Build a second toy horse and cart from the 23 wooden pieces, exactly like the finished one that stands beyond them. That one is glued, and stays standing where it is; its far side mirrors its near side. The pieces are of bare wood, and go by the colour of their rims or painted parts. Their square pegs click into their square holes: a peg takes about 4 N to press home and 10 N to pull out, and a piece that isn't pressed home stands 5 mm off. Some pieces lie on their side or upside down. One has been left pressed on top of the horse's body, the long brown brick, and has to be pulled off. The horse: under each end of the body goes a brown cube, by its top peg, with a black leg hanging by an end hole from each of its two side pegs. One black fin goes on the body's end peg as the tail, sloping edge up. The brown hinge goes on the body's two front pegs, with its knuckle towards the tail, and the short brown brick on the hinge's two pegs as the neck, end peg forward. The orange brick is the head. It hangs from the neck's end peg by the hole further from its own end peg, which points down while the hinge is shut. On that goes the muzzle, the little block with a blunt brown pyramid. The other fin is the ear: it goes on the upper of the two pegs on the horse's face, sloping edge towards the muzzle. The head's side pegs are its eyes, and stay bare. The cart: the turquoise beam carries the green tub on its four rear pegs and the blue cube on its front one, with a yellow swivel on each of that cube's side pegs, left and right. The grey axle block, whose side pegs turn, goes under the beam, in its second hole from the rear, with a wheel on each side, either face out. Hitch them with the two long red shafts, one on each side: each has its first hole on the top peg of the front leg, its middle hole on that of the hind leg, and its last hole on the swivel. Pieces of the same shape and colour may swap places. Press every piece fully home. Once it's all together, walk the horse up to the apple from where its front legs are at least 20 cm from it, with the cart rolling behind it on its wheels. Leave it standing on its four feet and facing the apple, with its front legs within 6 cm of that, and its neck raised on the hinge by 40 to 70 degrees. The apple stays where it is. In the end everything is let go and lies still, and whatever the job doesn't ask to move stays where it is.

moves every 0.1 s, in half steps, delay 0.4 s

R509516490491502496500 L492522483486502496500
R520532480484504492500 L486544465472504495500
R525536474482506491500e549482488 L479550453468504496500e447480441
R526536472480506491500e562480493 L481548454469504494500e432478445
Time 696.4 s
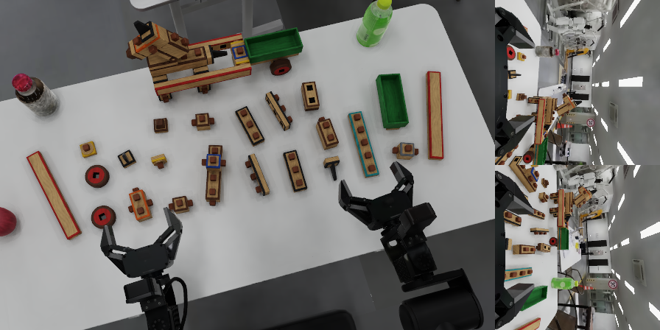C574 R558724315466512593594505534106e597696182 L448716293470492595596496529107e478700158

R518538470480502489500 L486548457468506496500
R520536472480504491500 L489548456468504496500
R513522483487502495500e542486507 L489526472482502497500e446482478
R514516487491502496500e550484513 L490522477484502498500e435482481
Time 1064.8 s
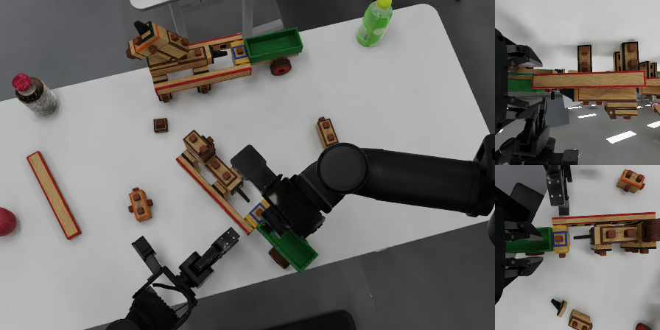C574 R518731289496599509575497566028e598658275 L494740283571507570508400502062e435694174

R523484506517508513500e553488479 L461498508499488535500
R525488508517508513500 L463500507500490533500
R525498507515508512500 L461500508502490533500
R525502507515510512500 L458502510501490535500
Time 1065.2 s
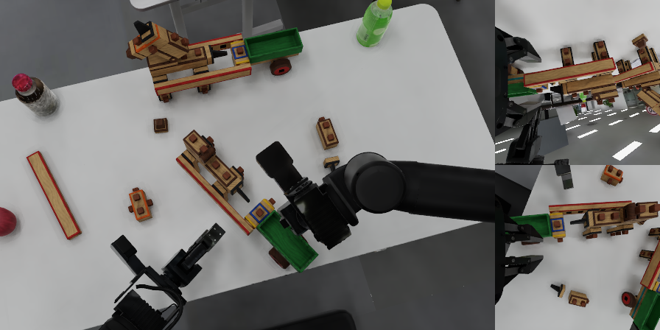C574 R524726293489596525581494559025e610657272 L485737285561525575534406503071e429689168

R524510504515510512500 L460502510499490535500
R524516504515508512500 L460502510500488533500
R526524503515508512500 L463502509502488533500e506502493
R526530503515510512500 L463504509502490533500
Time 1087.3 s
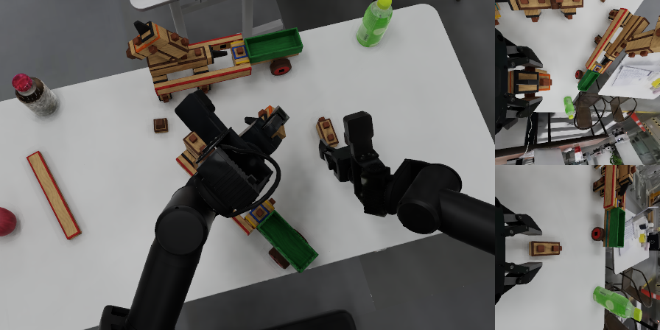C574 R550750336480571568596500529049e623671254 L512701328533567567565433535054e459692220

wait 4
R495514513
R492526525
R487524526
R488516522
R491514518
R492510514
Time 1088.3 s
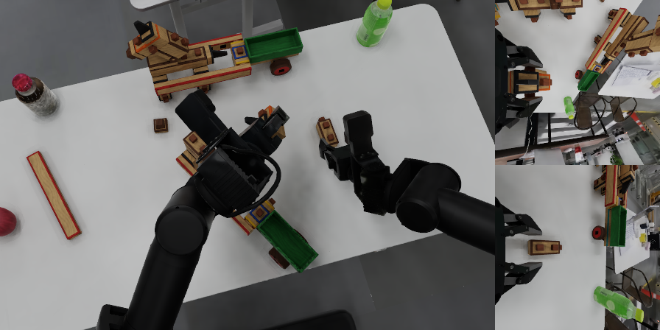C574 R550752337480571568596500529049e622672254 L512701329533567567565433535054e458692220

R493508513
R491506510
R491506510
R491506512
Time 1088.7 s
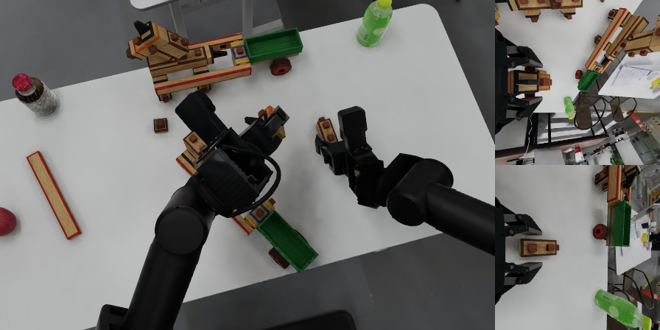C574 R549756341480571567596500529049e617674256 L512701329533567567565433535054e458692220

R493506513
R494502507499500502460
R495498503499500502460
R495496503500500500463
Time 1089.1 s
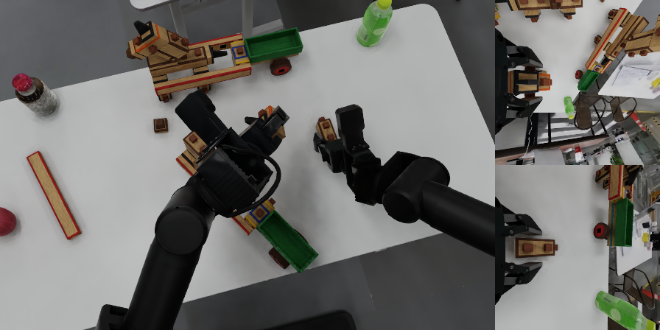C574 R548758343480571567596500529049e615675256 L512701329533567567565433535054e458692220

R495496503500500500470
R495496503500498500470
R498498501500498500470
hold
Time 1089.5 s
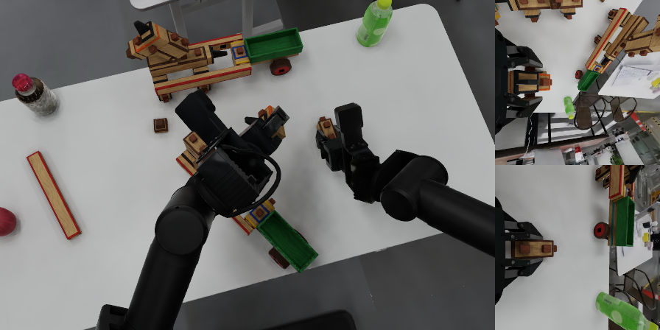C574 R548759344480571567596500529031e614675257 L512701329533567567565433535054e458692220

hold
hold
hold
R500478500
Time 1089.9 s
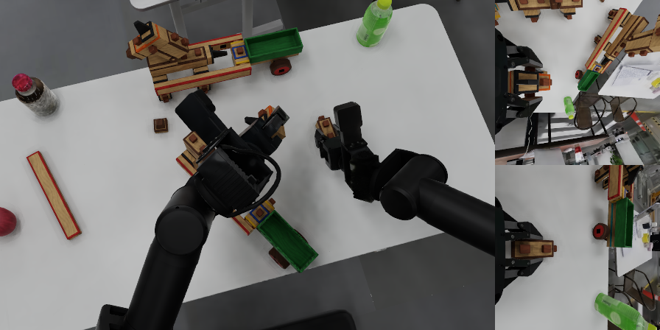C574 R547759344479571567596500529031e614675257 L512701329533567567565433535054e458692220

R500454500
R493434496510496501490
R488432491519492499490
R483448477526488496490
R481460470529486493490
R481470462529484493490
R480468466529484493490
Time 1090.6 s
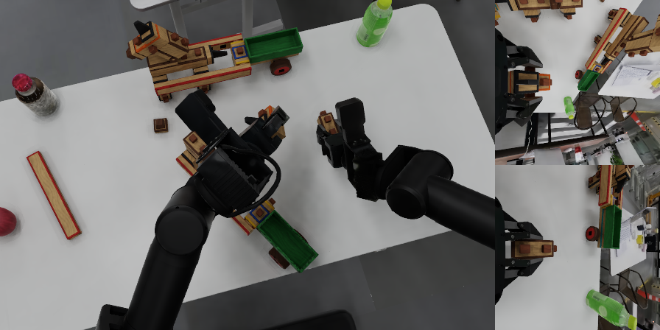C574 R547749344479568570595498531031e618672257 L512701329533567567565433535054e458692220

R482470466529486493490
R479468468531484493490
R480470466529484493490
R482470466529486493490e511508480
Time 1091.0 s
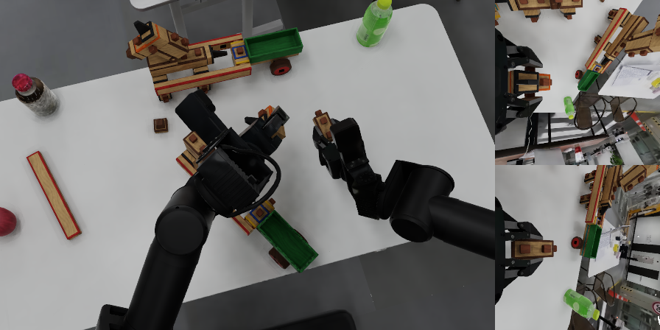C574 R543739339474552581591485539031e622671254 L512701329533567567565433535054e458692220

R480466466530484495490e509508482
R482470466528486495490
R483470469529486493490
R481466468529484493490
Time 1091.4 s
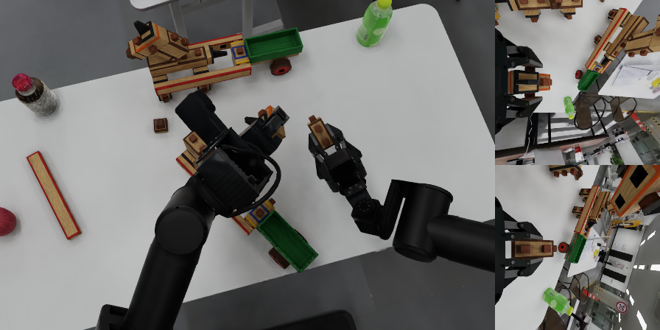C574 R538730333466531589584468544031e625671251 L512701329533567567565433535054e458692220

R483468469529484493490
R481466470531486493490
R480464472531486493490
R482464473531484493490
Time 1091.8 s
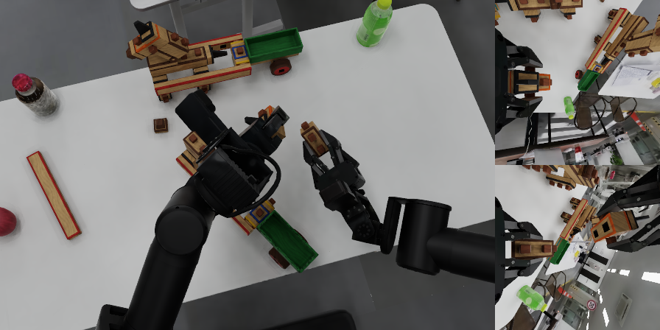C574 R535724328458515589578455544031e626672249 L512701329533567567565433535054e458692220

R479462476531486493490
R476462479528488495490
R471466491515492498490
R470472505
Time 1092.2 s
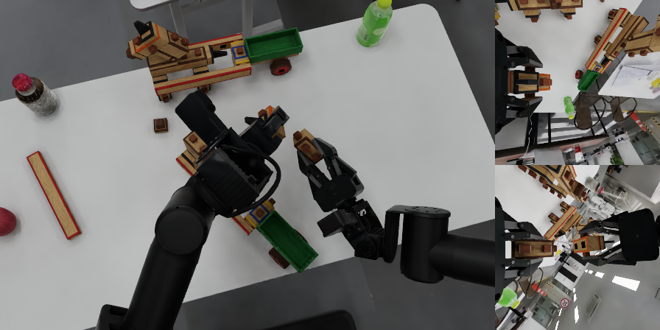C574 R530716321448497585570442541031e627672249 L512701329533567567565433535054e458692220

R478480505e494506498
R491488502e500508494
hold
R499500496
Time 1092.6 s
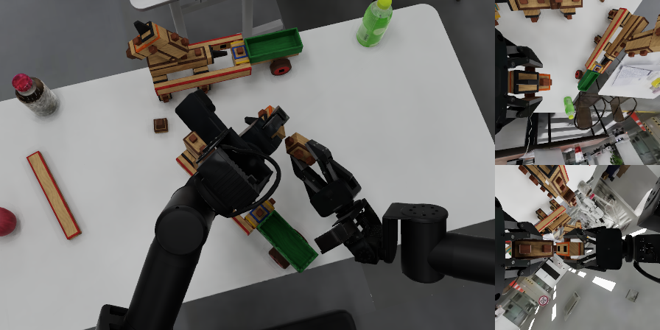C574 R526710318442486580565433536031e626671250 L512701329533567567565433535054e458692220

hold
hold
hold
hold
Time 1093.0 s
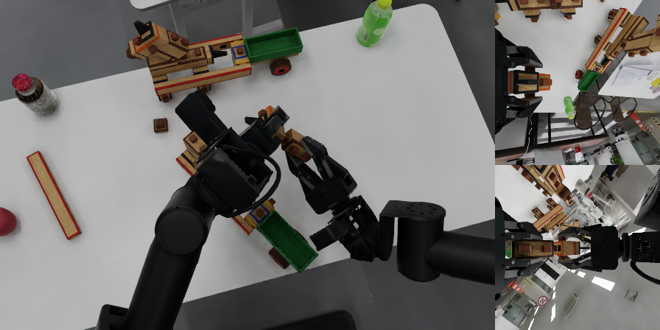C574 R524708319442486580565433536031e626672250 L512701329533567567565433535054e458692220

R496498501
R493494502
R492494500
R493494502
R495494503
R495494503
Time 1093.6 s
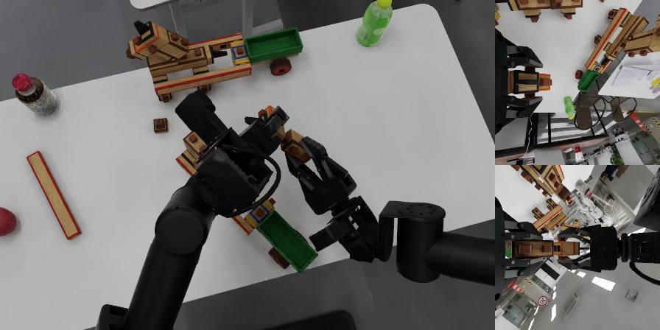C574 R523707319442486580565433536031e626672250 L512701329533567567565433535054e458692220

R493494502
R493494502
R491490504
R484486504
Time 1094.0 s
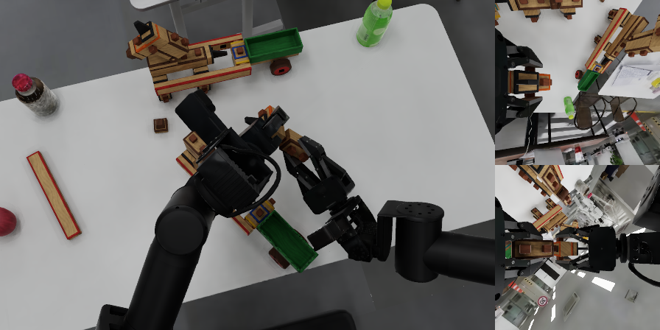C574 R523707319442486580565433536031e625672250 L512701329533567567565433535054e458692220

R483482504
R483484504501498502490
R483482504502498501490
R485482502503500497490 L504500499
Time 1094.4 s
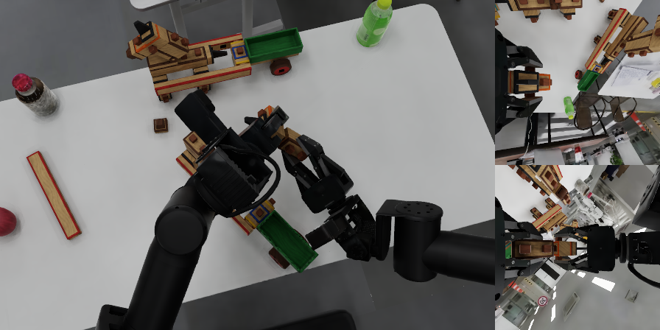C574 R522706319442486580565433536031e625672251 L512701329533567567565433535054e458692220

R489484501502494501490 L504500499
R490486499498488506490 L507502498
R490490499500496508490 L507504496
R490490497502504509490 L507504496
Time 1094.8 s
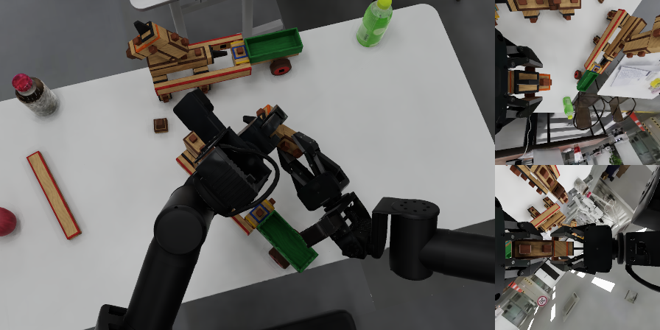C574 R520704320442487580564432535031e624672251 L511701329532567567565433535054e458692220

R495496497501504504490 L507504496
R501500496 L507504496
R505502495500500500490 L507504496
R507506496499500498490 L505504497
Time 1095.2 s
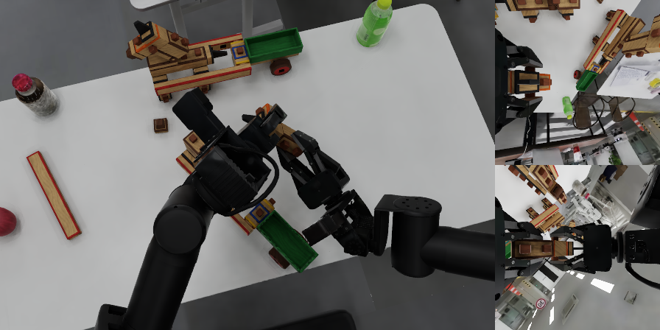C574 R519704320441486579565434537031e625672252 L511700329532567567565433535054e458692220

R507508498
R509510498499502498490
R506508500
R504508499 L498498501
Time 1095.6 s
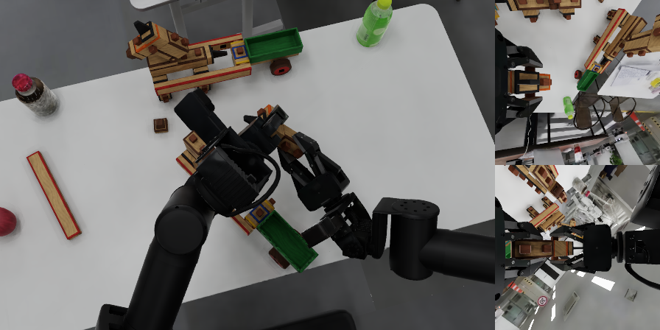C574 R520704320442485580566434536031e624672251 L512701329533567567566433535054e458692220

R504506501 L495498503
R504506501 L495498503
R504506501 L496498501
R504506501 L498498501
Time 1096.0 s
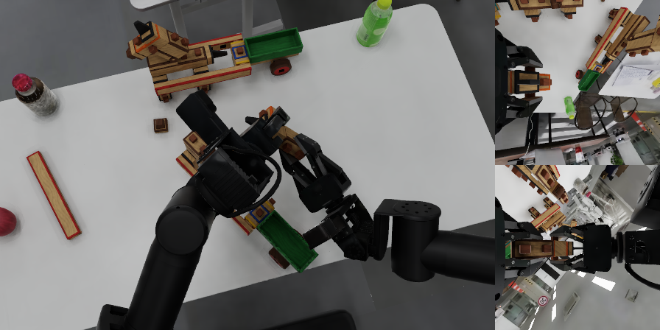C574 R521705319442486580566434536031e625672251 L513701328533567566566433535054e458692220

R504506501 L498498501
R504506501 L498498501
R504506501
R502506501
R502506501
R502506501
R502506501
R502502501 L500498500500500500519
R500500500 L500500500500500500519
L492482483500500500516e466492497
R492490498 L487472463500500500505e451492489
R492490498 L481460454
R492490498 L484460448
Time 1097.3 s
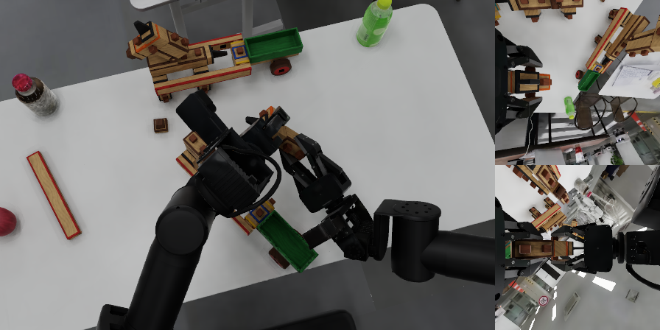C574 R522707320443488581565433536031e625672251 L512700329533567567565433535067e457692220

R492490498 L485472461e462492488
R494492498501496504490 L481464478498502499478e456480503
R498494499498496506490 L474450489499502502478
R503500503497498505490 L469436494501500502485
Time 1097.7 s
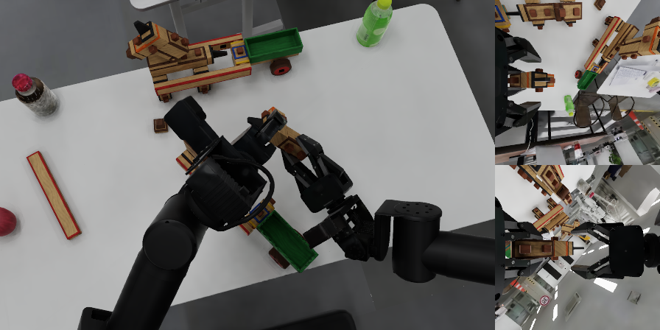C574 R522706320443488581565433536031e625672251 L509693322532566567565433535072e451690218

L478462496
R506502502489496510490 L467484514505498505500e461474506
R508502500481490516490 L448498526508494510500e452470502
R510502501486490515490 L441500528509492513500
